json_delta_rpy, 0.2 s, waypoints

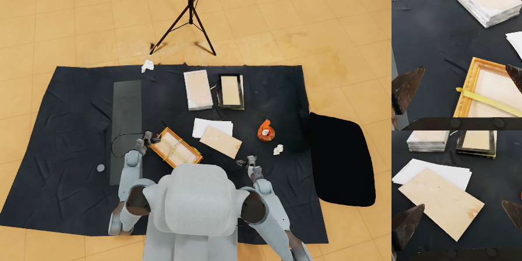R 305 -326 223, 79 22 -57, 29 -96 2, 101. L 422 318 219, 78 -24 -58, -28 -96 1, 101. Camera 50 15 1450, 31 0 -95, 6 -100 2

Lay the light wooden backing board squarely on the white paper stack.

{"right": {"position": {"x": 2.1, "y": -1.2, "z": -4.7}, "rotation": {"roll": 0.3, "pitch": 1.7, "yaw": -1.3}, "grip": 0.61}, "left": {"position": {"x": 2.0, "y": -11.6, "z": -5.1}, "rotation": {"roll": 0.4, "pitch": 1.7, "yaw": -0.3}, "grip": 0.61}}
